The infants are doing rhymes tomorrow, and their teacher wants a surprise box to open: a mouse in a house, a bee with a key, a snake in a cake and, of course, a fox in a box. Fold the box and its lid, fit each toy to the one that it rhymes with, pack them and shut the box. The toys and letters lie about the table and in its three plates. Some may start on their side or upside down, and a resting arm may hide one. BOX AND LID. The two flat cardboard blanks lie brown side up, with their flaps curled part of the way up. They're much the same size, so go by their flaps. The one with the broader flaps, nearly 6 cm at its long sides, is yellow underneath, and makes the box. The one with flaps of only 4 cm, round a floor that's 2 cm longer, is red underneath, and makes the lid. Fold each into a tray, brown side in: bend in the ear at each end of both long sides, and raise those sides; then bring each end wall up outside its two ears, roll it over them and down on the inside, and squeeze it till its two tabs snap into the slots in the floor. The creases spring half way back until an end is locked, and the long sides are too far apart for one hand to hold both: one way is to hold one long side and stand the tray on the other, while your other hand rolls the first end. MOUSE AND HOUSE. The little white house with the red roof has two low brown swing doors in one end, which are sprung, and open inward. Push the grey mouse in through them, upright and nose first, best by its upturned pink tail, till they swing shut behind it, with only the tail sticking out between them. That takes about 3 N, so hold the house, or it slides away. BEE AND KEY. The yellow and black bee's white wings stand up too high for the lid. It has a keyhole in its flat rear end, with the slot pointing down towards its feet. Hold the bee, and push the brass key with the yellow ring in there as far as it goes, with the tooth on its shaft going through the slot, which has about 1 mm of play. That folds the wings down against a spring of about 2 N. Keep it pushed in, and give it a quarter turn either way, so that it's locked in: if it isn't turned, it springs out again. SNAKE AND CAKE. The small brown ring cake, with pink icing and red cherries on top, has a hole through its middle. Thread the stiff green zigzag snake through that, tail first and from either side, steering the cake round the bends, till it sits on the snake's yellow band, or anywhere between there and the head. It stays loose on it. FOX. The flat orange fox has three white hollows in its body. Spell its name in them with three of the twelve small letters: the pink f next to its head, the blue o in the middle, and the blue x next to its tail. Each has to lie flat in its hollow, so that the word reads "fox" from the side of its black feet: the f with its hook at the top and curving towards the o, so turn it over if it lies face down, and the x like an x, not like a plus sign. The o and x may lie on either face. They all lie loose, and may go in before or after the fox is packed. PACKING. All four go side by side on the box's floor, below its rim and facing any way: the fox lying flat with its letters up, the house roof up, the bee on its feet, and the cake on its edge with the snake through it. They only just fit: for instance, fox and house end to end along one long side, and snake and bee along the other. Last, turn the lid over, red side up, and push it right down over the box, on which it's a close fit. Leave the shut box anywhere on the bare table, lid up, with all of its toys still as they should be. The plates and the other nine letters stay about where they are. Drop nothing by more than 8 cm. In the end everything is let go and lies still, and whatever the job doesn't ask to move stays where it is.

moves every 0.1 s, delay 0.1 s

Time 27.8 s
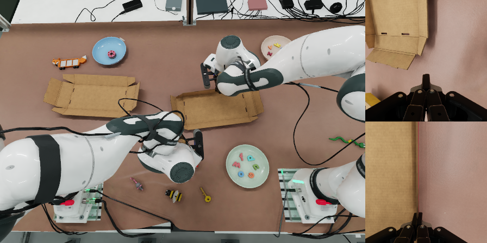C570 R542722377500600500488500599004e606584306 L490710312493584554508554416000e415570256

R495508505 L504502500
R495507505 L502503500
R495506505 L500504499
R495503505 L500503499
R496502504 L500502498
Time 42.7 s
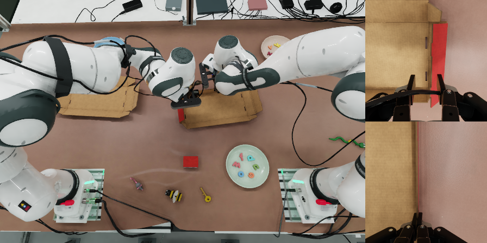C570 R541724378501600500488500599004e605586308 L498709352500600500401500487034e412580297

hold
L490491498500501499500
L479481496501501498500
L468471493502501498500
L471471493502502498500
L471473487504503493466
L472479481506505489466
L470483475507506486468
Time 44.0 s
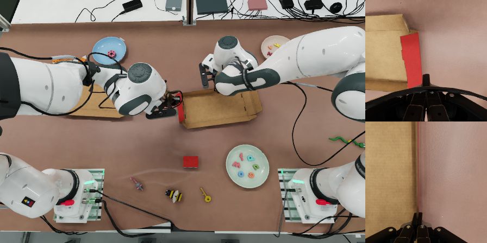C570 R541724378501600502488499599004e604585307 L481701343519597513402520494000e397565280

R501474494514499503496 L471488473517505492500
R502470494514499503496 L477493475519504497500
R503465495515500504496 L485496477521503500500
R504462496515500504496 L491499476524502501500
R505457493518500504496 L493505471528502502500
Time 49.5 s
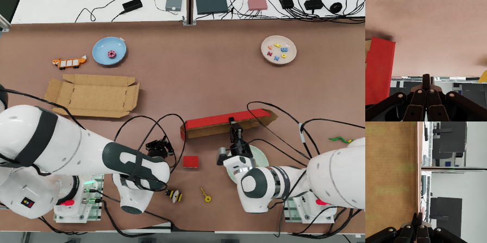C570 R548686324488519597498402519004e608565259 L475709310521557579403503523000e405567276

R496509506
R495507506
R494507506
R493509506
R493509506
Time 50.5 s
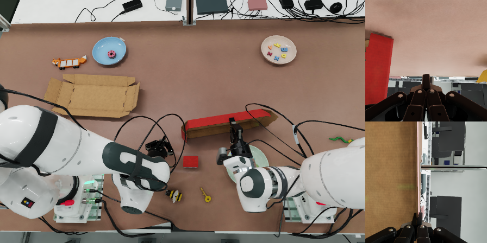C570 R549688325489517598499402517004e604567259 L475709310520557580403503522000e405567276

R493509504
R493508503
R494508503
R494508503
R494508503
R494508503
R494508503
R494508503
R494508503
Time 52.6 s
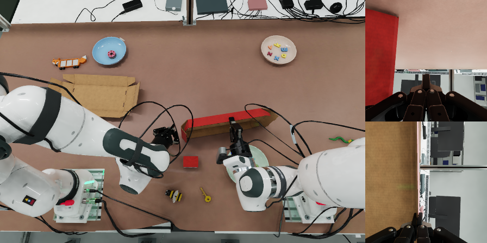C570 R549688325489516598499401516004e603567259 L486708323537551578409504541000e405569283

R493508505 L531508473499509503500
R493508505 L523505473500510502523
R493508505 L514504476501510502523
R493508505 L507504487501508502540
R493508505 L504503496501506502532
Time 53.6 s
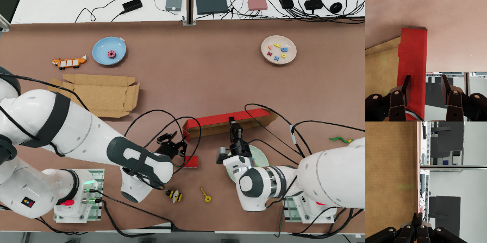C570 R549688325489516598499401516004e603567259 L494709312545552573414505550046e408571283

R493508505 L528507510500495503500
R493508505 L527508511500491503500
R494508503 L525509511500488504500
R494507502 L520510510500490504500
R494507501 L513511510499488505487
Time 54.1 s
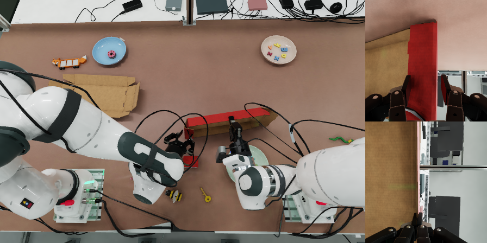C570 R549688326489516598499401516004e603567259 L502707314540551576410506543046e412574287

R494507501 L508511511499486505487
R494507501 L506510510499483505488
R494507501 L508510508499482504491
R494507500 L508510508499482504493
R495507500 L508510508499481504493
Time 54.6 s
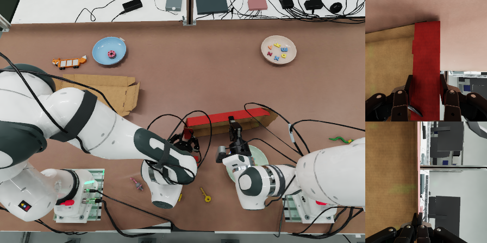C570 R549689326489516598499401516004e602568259 L502707315524552582403504525040e417578289

R495507500 L506510508498481504486
R495507500 L505510508498481504486
R495507500 L504510507498482504486
R495507500 L504510507498482504490
R495506500 L502510506498484503490
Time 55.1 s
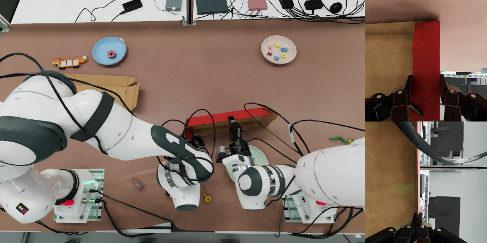C570 R549689326489516598499401516004e602568259 L503707316503553585400503501040e424585290

R495506501 L500510506498486503490
R495506501 L498510507499491503490
R496506501 L497510507499494503490
R496506500 L497510507499497502490
R496506500 L497510506499497502490
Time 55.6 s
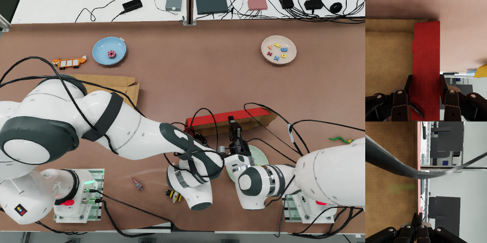C570 R548689326488516598499401516004e602568259 L503707316490553584401502487040e428589291

R496506500 L497510506499498502490
R496506500 L497510506499498502490
R496506500 L497510506499498502490
R496506500 L497510506499498502490
R496505500 L498510505499498502490
R497505500 L499510502
R498505500 L500510500
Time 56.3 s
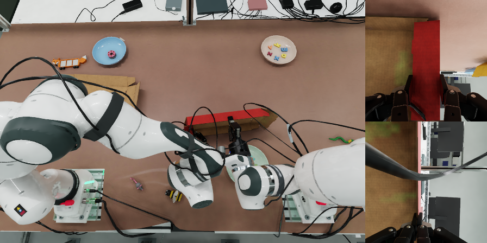C570 R548689326488516598499401516004e602568259 L502708318488552585401501485040e429589291

R498505500 L500510499
R498505500 L500510498497501501490
R498505500 L500510498497501501490
R498505500 L500510498497501501490
R498505500 L500510498497501501490
R498505500 L500510498497501501490
R498505500 L500510498497501501490
R498505500 L500510498497501501490
R498505500 L500510498497501501514
R498505500 L500510498497501501514
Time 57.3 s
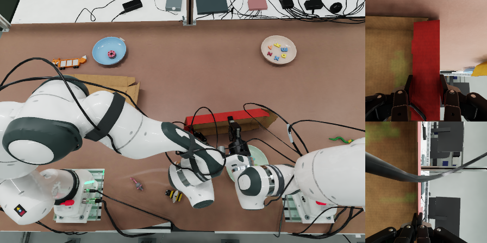C570 R548689326488516598499401516004e602568259 L502708318487552585401501485040e429590291

R498505500 L500510498497501501514
R498505500 L502508499497501501506
R497505500 L505500500
R497505499 L507493500
R497505499 L506490501
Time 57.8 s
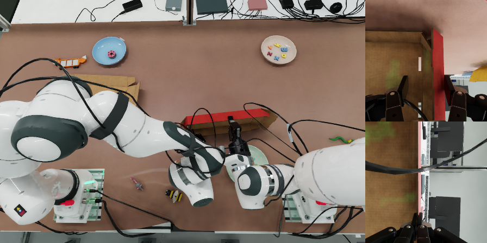C570 R548689327488516598499401516004e602568259 L500713318485554583401499484054e430592292

R497505499 L506490501
R497505499 L504490502
R497505499 L502491503
R497505499 L501492504
R497505499 L500493496
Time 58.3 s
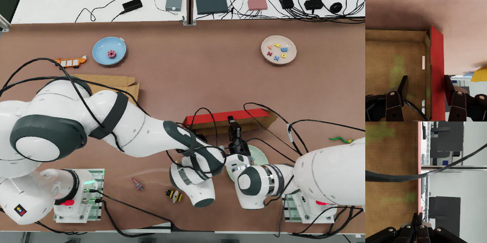C570 R548689327488516598499401516004e602568259 L502712317486555583401499484054e430592292

R497505499 L500495487
R497505499 L499498478
R497505499 L497499473
R497505499 L492500474502506500492
R497505499 L486500477502511500492
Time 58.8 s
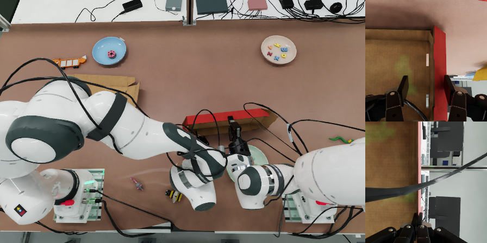C570 R548689327488516598499401516004e602568259 L504710313489556582401500487053e430590291

R497505499 L480500483503518499493
R497505499 L478499490503523498500
R497505499 L476498495503526497500
R497505499 L473497498503527497500
R497505499 L473496498502527497500
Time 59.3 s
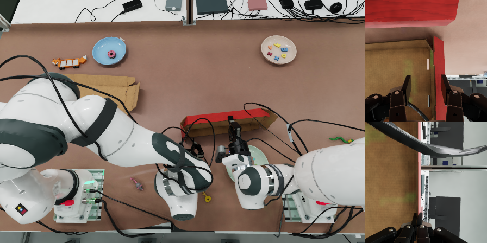C570 R548689327488516598499401516004e602568259 L502710308505555583400499507046e426585289

R497505499 L473496496502526496500
R497505499 L476496500501525496500
R497505499 L478496503501522495500
R497505499 L482496505501517495500
R497505499 L485496505500512496500
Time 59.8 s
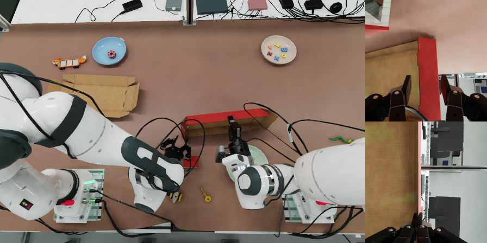C570 R548689327488516598499401516004e602568259 L495710309534555576409499541046e413574286

R497505499 L490497504500510496500
R497505499 L493498504499509495500
R497505499 L494499505499508495500
R497505499 L493500506498507495500
R497505499 L493500504498505496500
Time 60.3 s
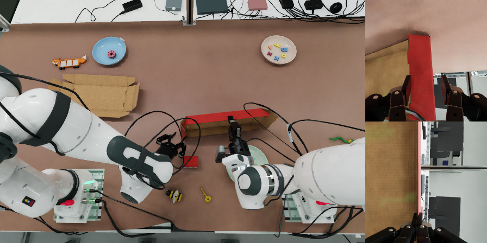C570 R548689327488516598499401516004e602568259 L493710312545554572415499553046e408571284

R497505499 L494499503499502496500
R497505499 L495498501499501496500
R497505499 L496498499499500495500
R497505499 L497498499499500495500
R497505499 L497498499499500495500
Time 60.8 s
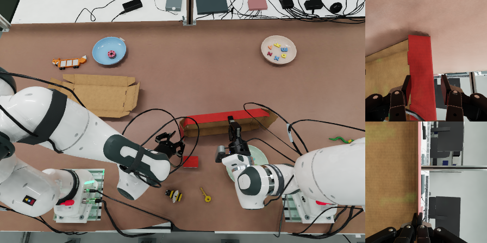C570 R548689327488516598499401516004e602568260 L492710313547554570417499556046e406570284

R497505499 L497498499499500496500
R497505499 L498498499499500497500
R497505499 L500498498
R497505499 L501499498
R497505499 L502500498
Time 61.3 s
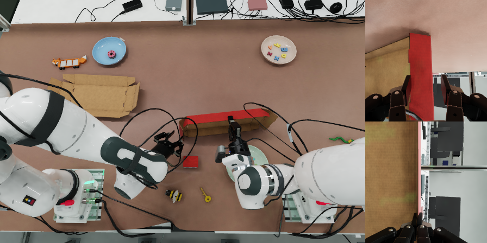C570 R548689327488516598499401516004e602568260 L491709313548553570417502556046e406570283

R497505499 L502501498
R497505499 L501502498
R497505499 L501501498
R497505499
R497505499
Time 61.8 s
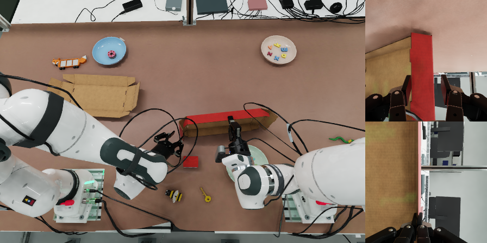C570 R548689327488516598499401516004e602568260 L491709312549553570417503556046e406569282

R497505499
R497505499
R497505499 L494500505497500500500
R497505499 L488500509495500499500
R497505499 L493499513496499499500
R497505499 L499497517
R497505499 L508497512
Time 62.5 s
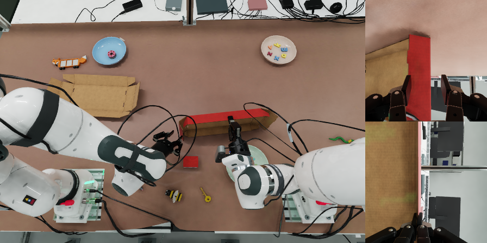C570 R548689327488516598499401516004e602568260 L490710314549555567417505556046e404569282

R497505499 L517498507
R497505499 L522499504
R497505499 L523501502
R497505499 L524504500
R497505499 L524507499
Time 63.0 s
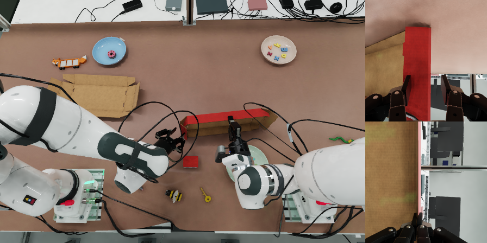C570 R548689327488516598499401516004e602568260 L493707316550553568417507556046e404568282

R497505499 L522510500498499504492
R497505499 L520512502498496504492
R497505499 L518514503498494505493
R497505499 L518514504499493505500
R497505499 L519513504499493505500
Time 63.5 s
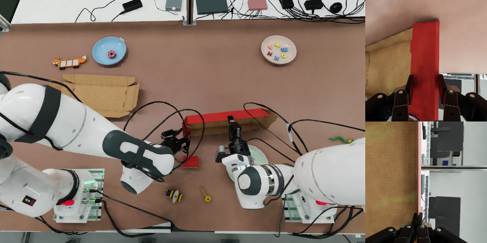C570 R548689327488516598499401516004e602568260 L500706315551554568417509555038e406570283

R497505499 L519514503499493505500
R497505498 L515513503499495505500
R497505498 L510513502499496504500
R497505498 L507513504499491505500
R497505498 L504513505499485506500
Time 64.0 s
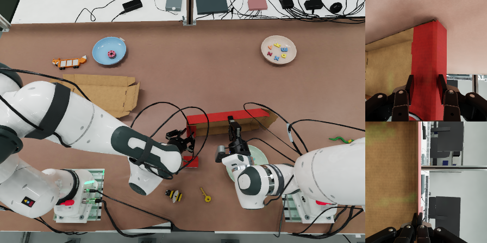C570 R548689327488516598499401516004e602568260 L504706316547554569415509551038e409572286

R497505498 L505513504499481506500
R497505498 L505514503499479507500
R497505498 L505514504499478507500
R497505498 L504515504498478507500
R497505498 L502516505497477508488
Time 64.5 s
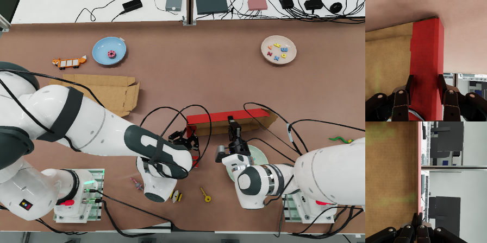C570 R548689327488516598499401516004e602568260 L505706317531554578406508532038e414575287

R497505498 L500516505497476508488
R497505498 L498517505497475509488
R497505498 L501517504496476509500
R497505498 L498517505496478509491
R497505498 L494517505496481509492
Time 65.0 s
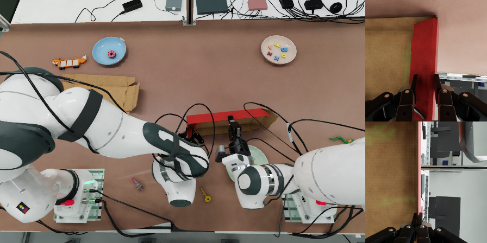C570 R548689327489516598499401516004e602568260 L504705318510554583401508507026e421581289

R497505498 L494517505496486508493
R496505497 L495517506495492507500
R496505497 L494518507495494507500
R496504497 L493518507495496507500
R496504497 L493518505495496507500
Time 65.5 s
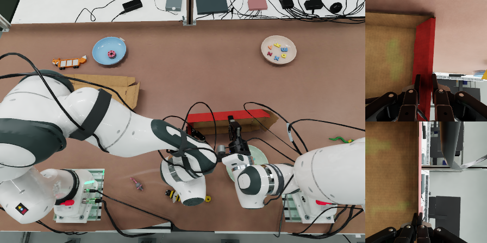C570 R548689327489516598499401516004e602568260 L503705320498554584400507493018e424584290

R496504497 L493518504495496507500
R497504497 L493518503495497507500
R497504497 L493518502495497507500
R497504497 L493518502495497507500
R497504497 L493518502495497507500
R497504497 L494518502495497507500
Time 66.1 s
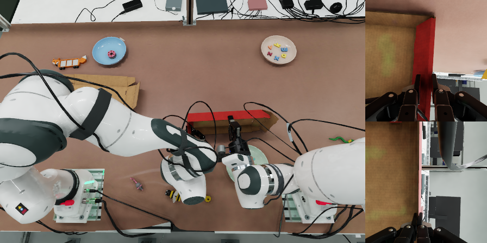C570 R548689327489516598499401516004e602568260 L503706321497554584400506492018e424585290

R497505497 L494517500495497506500
R498505497 L494514499496498504500
R498505497 L495509497498498502500
R498505497 L497503496
R499505497 L499497496
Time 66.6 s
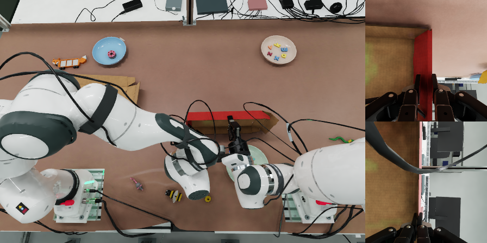C570 R548689327488516598499401516004e602568260 L502711322491558581401500489018e426588293

R499505497 L499494497
R499505497 L499493497
R499505497 L499493498
R499505497 L499494499
R499505497 L499494500
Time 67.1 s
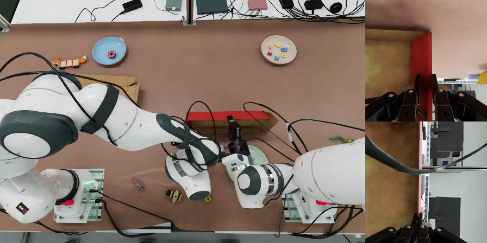C570 R548689327488516598499401516004e602568260 L502711321490558581401499488018e426589294

R499505497 L499494501
R499505497 L499495501
R499505497 L499495501
R499505497 L500495502
R499505497 L500495502
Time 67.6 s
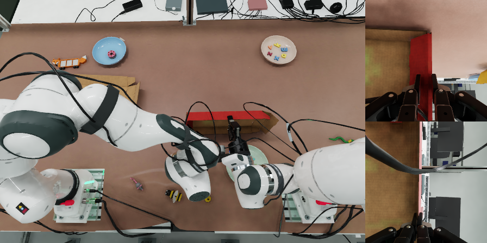C570 R548689327488516598499401516004e602568260 L501711320490558581401499489018e426588294

R499505497 L500495502
R499504497 L500496502
R499504497 L500497502
R499504497 L501498502
R499504497 L501498502
